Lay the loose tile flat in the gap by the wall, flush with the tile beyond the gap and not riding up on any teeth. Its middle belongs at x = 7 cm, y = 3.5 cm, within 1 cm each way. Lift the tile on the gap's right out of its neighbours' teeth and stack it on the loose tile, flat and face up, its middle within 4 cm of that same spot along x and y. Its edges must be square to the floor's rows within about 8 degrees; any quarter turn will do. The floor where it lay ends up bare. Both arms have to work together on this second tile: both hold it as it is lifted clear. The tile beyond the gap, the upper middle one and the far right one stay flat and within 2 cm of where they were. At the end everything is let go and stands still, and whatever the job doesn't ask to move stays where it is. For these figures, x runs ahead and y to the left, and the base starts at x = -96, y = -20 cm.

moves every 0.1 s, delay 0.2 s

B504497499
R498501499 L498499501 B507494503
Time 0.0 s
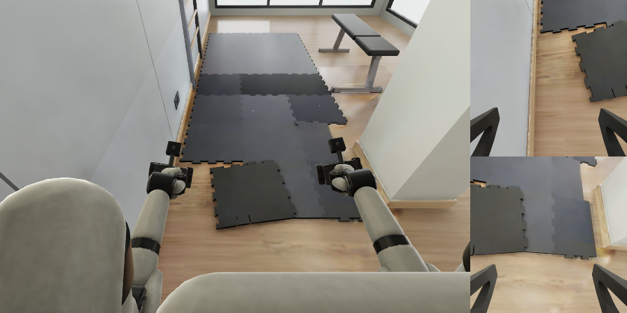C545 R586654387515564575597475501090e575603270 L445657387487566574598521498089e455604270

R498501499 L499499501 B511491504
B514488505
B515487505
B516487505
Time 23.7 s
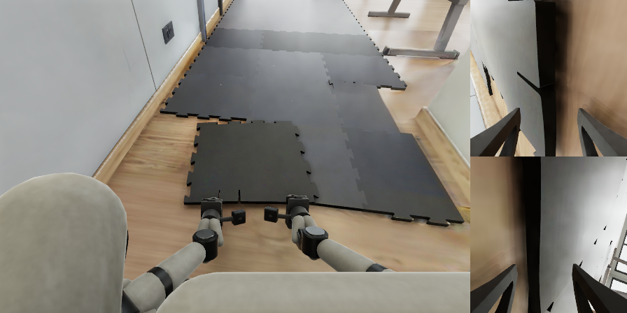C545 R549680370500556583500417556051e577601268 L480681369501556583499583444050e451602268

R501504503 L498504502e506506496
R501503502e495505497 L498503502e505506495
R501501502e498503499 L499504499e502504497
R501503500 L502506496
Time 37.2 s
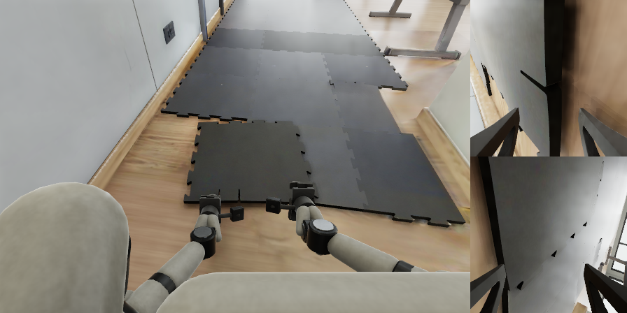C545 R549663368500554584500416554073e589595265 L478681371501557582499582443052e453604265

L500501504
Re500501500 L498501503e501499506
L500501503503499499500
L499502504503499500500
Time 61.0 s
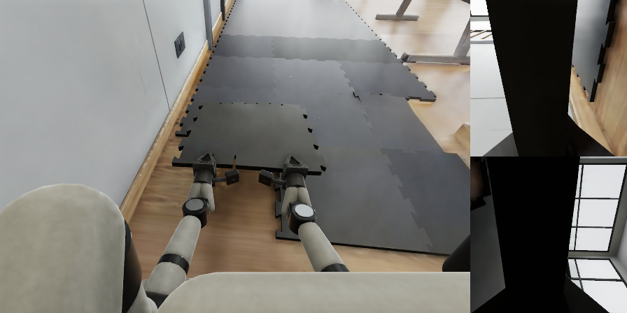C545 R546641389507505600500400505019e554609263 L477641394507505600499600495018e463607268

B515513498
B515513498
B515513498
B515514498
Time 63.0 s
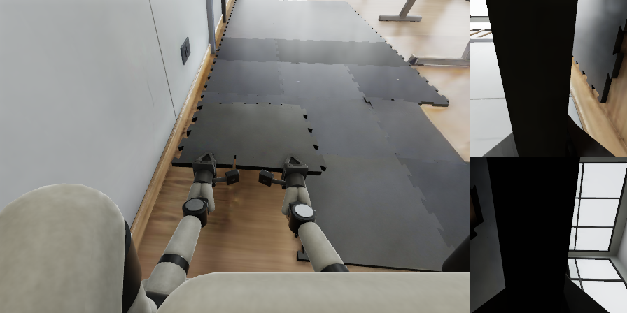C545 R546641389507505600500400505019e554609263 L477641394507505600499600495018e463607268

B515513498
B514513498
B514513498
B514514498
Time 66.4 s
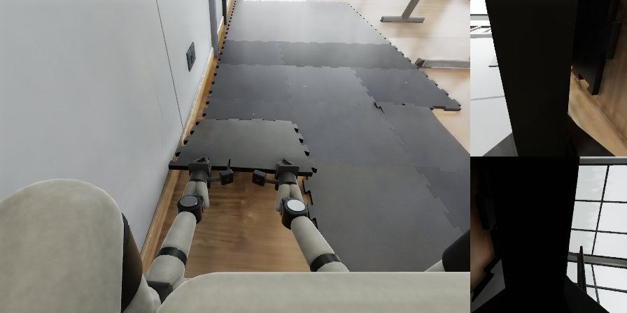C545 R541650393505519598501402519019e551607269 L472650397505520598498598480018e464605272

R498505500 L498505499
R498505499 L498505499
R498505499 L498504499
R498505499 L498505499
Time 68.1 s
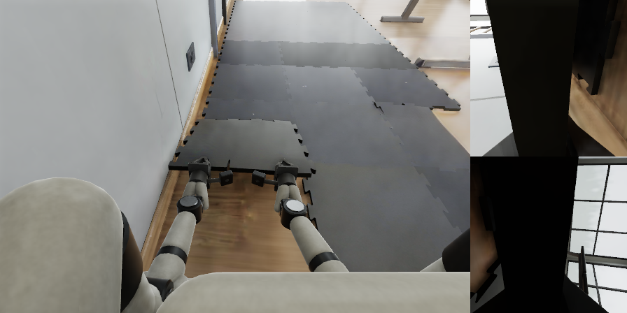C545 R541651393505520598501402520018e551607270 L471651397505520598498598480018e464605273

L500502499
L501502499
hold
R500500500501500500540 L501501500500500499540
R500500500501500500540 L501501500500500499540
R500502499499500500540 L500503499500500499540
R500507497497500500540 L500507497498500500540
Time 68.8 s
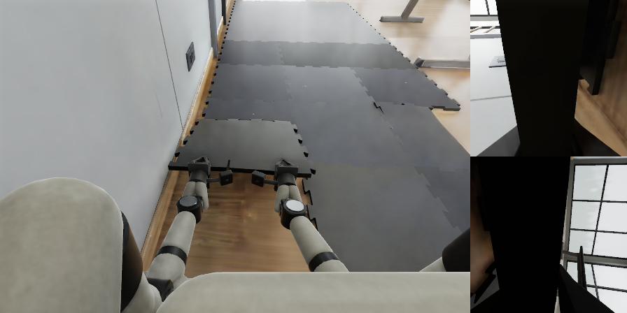C545 R541649394505517598501402517045e551607270 L471649398505519598498598481043e464605273

R500507497498500500528 L500507497499500500530
R500506497499500500515 L500506498499500499518
R500505497 L500505499
R500504498 L500503499
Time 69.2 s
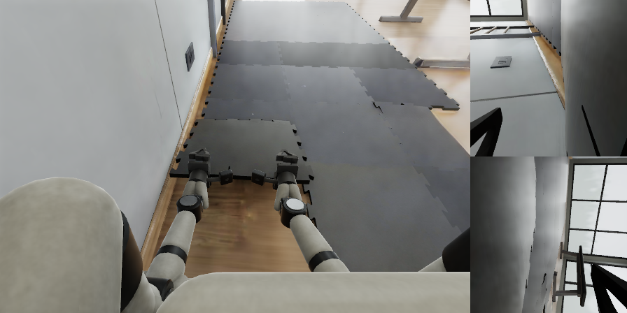C545 R541650394505519598501402519090e551607270 L471650397505519598498598481087e464605273

R500503498 L500502499
R501503498 L500502499
R501503498 L500502499
R501503498 L500502499
R500513497495501500500 L500512499495501500500
R501522496491501500500 L500522499490501500500
R500530496488501500500 L500527500488502500500
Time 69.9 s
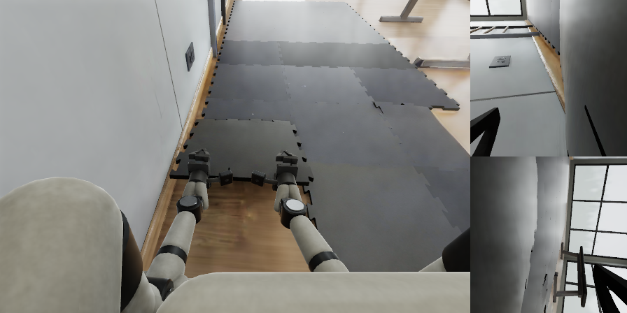C545 R540652393505522597501403522090e551607270 L471652397506522597498597478088e464604274

R502529496488502500500 L500526501488502500500
R505526498488502500500 L500523501489501500500
R506521500490502500500 L501519501490500501500
R507520500490502500500 L501517500491500501500
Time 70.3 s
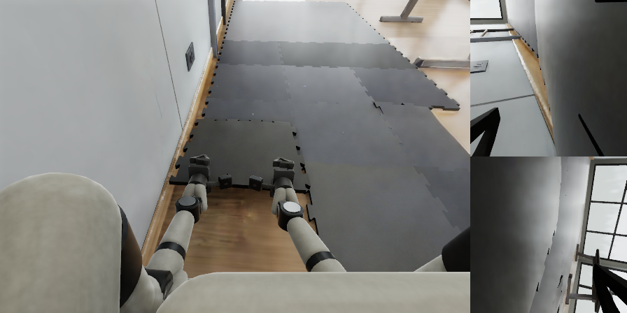C545 R538661392505535594502406535090e550606271 L471661397507535593497594465088e464603276

R507520500490502500500 L500518500491500501500
R507520500490502500500 L500518500491500501500
R507521500490501500500 L499519500490500501500
R507518499491501500500 L500516499491501501500
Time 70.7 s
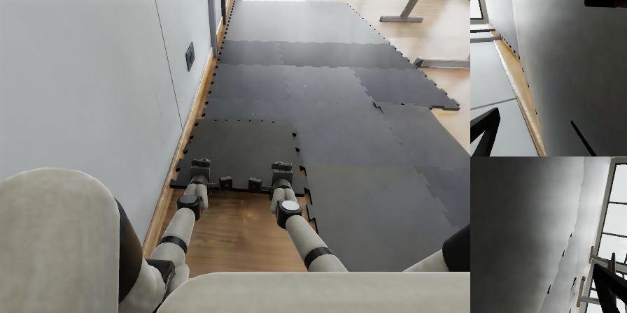C545 R539668392505545589502411545090e549605274 L471668397507545589497589455088e464601280

R508515499491502500500 L500513499492501501500
R507514498491502501500 L499512498492501501500
R507514498491502501500 L499512497492500501500
R507514497492502500500 L499512497492500501500
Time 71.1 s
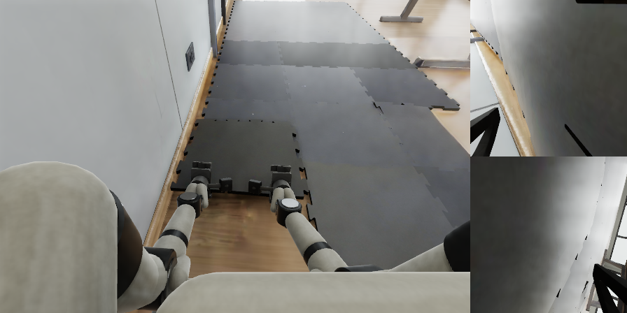C545 R539672392505554584502416554090e549604277 L471672397507554584496584446088e465599283

R507515497491501500500 L499514497492500501500
R507512495492501500500 L499510495492500502500
R507508494493502501500 L499505494493501502500
R507506492493502501500 L498503493494501501500
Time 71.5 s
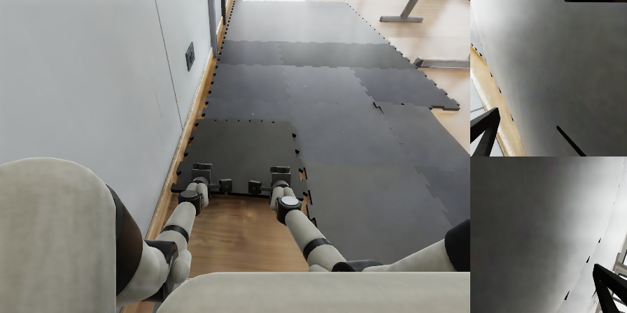C545 R539676391505562579503421561090e549603277 L471675396506562578496578438088e465598284

R504509489492501500500 L497508489493500501500
R504511485494501500500 L497507488496500501500
R505511483496501500500 L498507485
R505511482497501500500 L497507484
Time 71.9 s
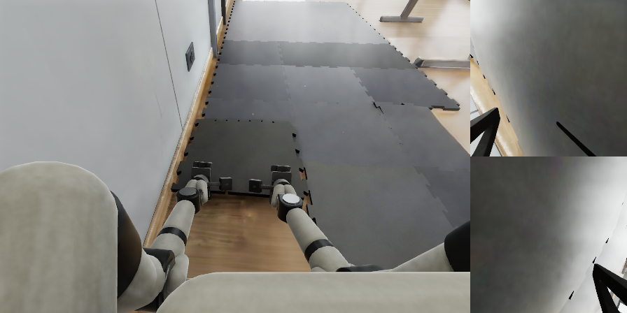C545 R539675389504565576503424565090e550605274 L471675394507565576495576435088e463601280

R505510482497501500500 L497507484
R505510483497502500500 L498506484
R505508484498502500500 L498505485
R504508485 L498505486
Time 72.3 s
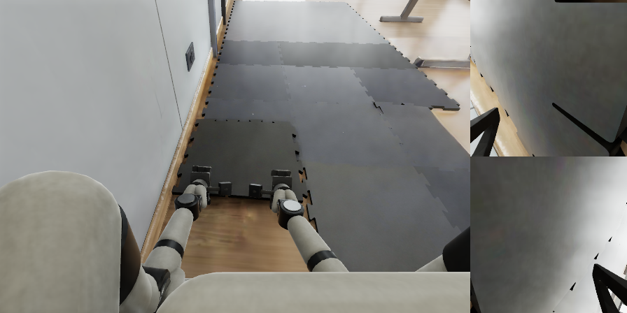C545 R539676384504565575504424565090e551607270 L470676390506565575495576435088e462603275

R504507486 L498506487
R504506489 L499505489
R504506490 L500505490
R504507489 L499505489
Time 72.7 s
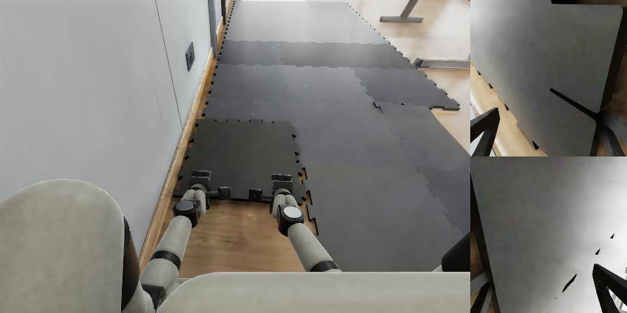C545 R539676381505565576504424565090e551608265 L470676386506565575496576435088e461605270

R503508487 L498505489
R503509489497500499500 L499506491
R503510491496500499500 L500508493497500501500
R504511492496501499500 L501506495
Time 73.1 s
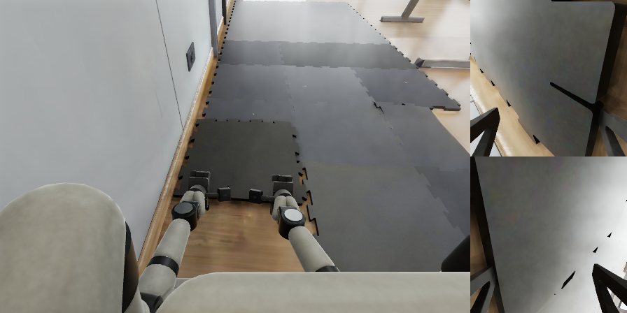C545 R539675379505565576504424564089e552609263 L469676384506565576495576435088e460606268

R504512492497501499500 L501505496
R504512492497501499500 L500504496
R504512492497501500500 L500505496
R504512492496501500500e505501499 L500504497
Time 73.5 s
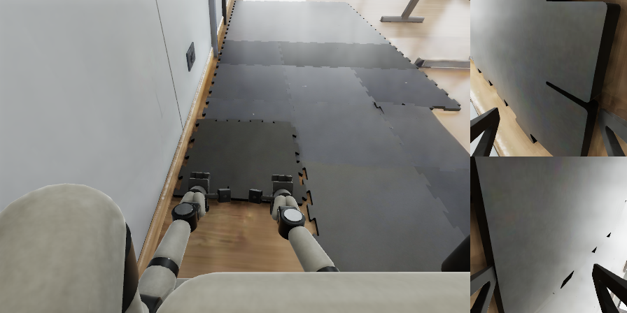C545 R538675379505565576504424564089e552609263 L470676384506566575495575435088e460606267

R504511492497500500500e505501499 L500503498
R502509494 L500502499
R502508494 L499502499
R501507495
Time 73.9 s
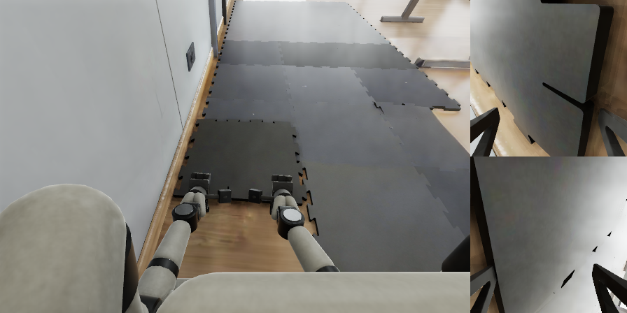C545 R538675379505565576504424565089e552609263 L470676383506566575495575434088e460606267

R501506496
R501504497
R501504497
R501503498
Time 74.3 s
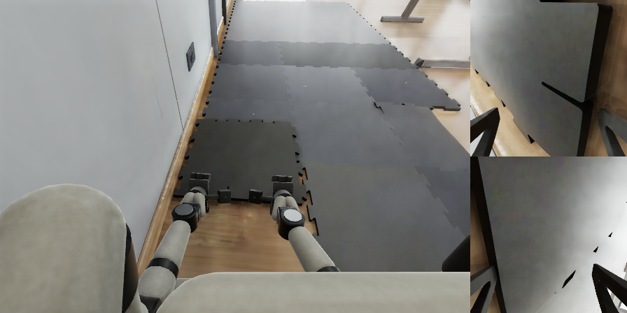C545 R539676379505565576504424565089e553609263 L470676383506566575495575434088e460606267

R500502499
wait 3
R509495500500496500464 L505495498501500500464
R520490501501492500464 L510490497501500500464
R521491502501495499477 L509493497501500500477
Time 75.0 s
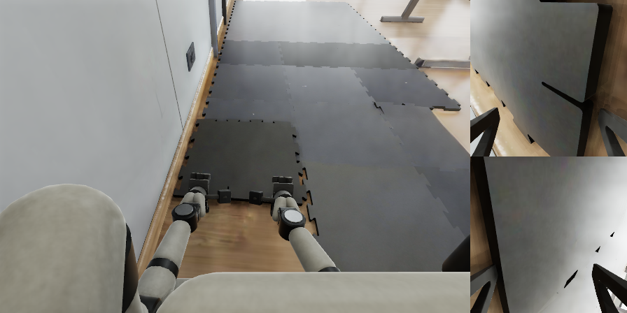C545 R538676378502566575503425566076e554609262 L470676383506566575495575434075e460607266

R523487506503496498500 L506494498
R520485508503494498500 L505492498501500500500
R518482509504494499500 L508491497
R516485509503497498500 L505495498
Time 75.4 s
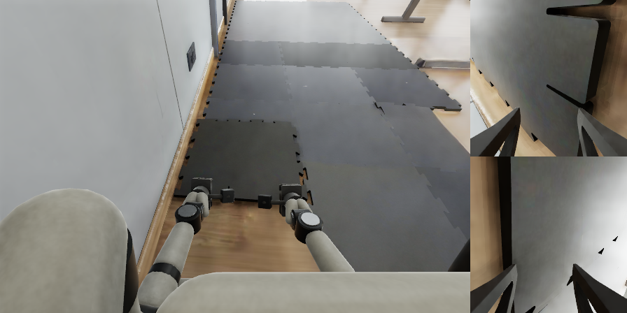C545 R545675376494567574496426567053e562609259 L474672382506565575495576435051e460608263

R515486510503498498500 L503498498501500501500
R514486510504498499500 L503497499
R510489506503497500500 L505495499
R507493503501497500500 L504495499
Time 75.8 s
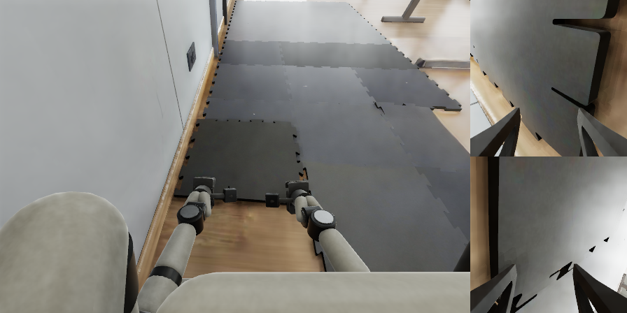C545 R550671378492565576493424564053e566609259 L475671381506565576495576435051e460608262

R507494502501497499500 L503496499
R508494502501497499500 L503497499501500500500
R507493503501497500500 L503497499
R504494503 L502497500
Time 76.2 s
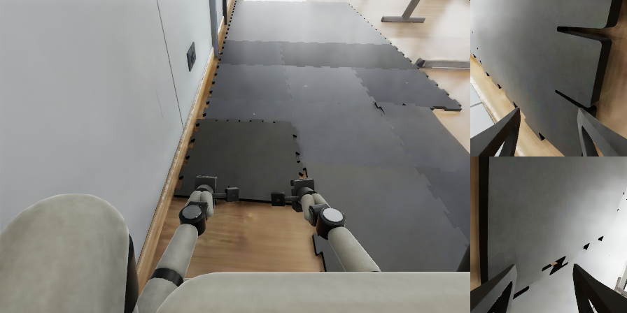C545 R553670378489564576491423564053e569608259 L476669380506565576496576436051e460608261

R502496503 L501498500
R499497503
R499498502
R499497503
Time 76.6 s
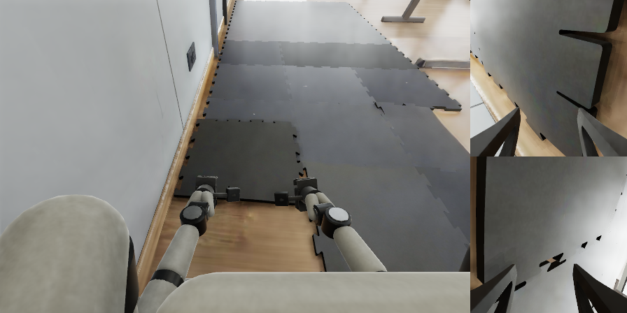C545 R554670378488564576490423563053e570608259 L477669380506564576496577436051e461609260

R499497502
R499498502
hold
hold
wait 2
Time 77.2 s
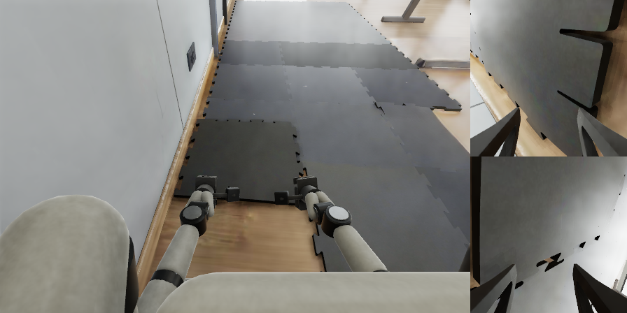C545 R554669379488564576490423563053e571608259 L477669380506564577495577436051e461609260

hold
B498497499
B496493499
B493489499
B491485498
B489484498
B488484498
B488484498
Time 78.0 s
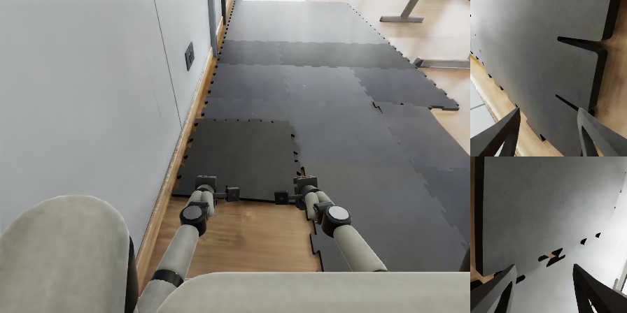C545 R554669379488564576490423563053e570608259 L477669380506564577495577436051e460609260

B488484499
B489484499
B489484499
B489484499
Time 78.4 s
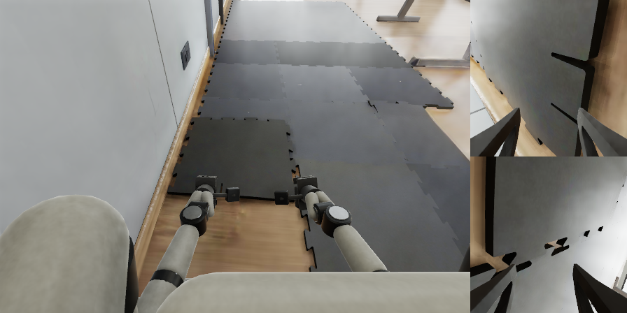C545 R554669379488564576490423563053e570608259 L477669380506564576495577436051e460609260

B488484498
B488484498
B488483498
B488483498
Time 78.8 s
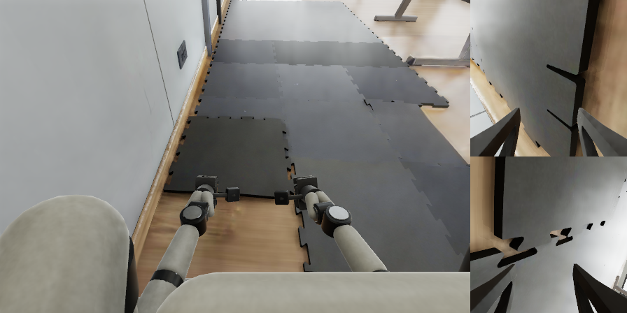C545 R554669379488564576490423563053e570608259 L477669380506564576495577436051e460609260

B488483499
B489484499
B489484499
B489484498
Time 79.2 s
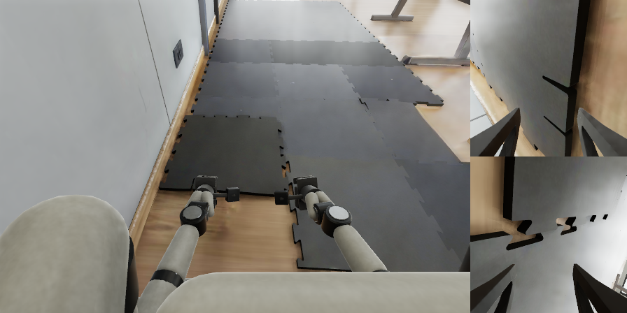C545 R554669379488564576490423563053e570608259 L477669380506564576495577436051e460609260

B488484498
B488484499
B488484499
B488484499
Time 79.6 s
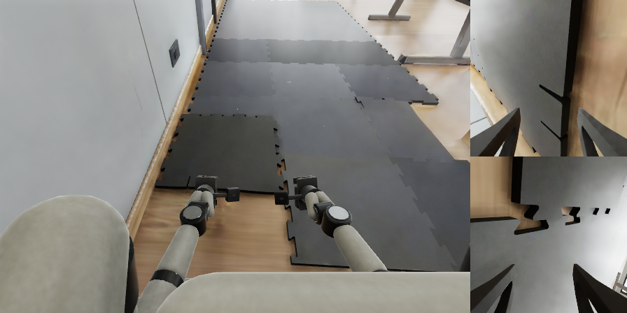C545 R554669379488564576490423563053e570608259 L477669380506564576495577436051e460609260

B489484498
B489484498
B489484498
B488484499
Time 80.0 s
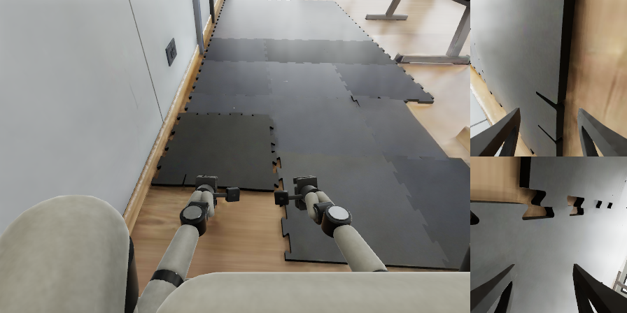C545 R554669379488564576490423563053e570608259 L477669380506564576495577436051e460609260

B488484499
B488484498
B488483498
B489483499
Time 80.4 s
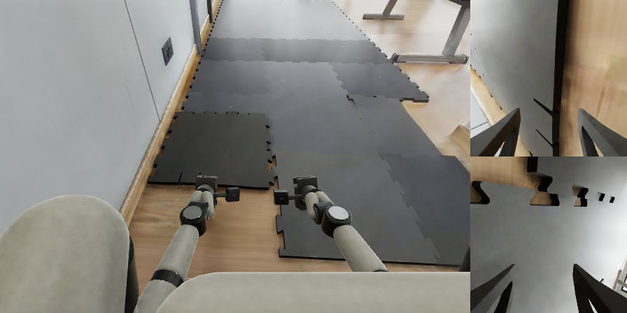C545 R554669379488564576490423563053e570608259 L477669380506564576495577436051e460609260

B489483499
B489484499
B488484498
B488484498
